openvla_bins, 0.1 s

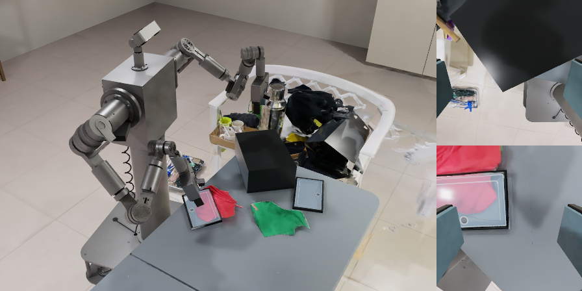R -82 204 1842, 32 69 65, 22 61 -76, 70. L 198 -185 2208, 3 83 56, -35 53 -77, 82. Camera 1406, 0 -83 -56

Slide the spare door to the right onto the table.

128 124 147 130 124 116 209 128 128 128 128 128 128 255
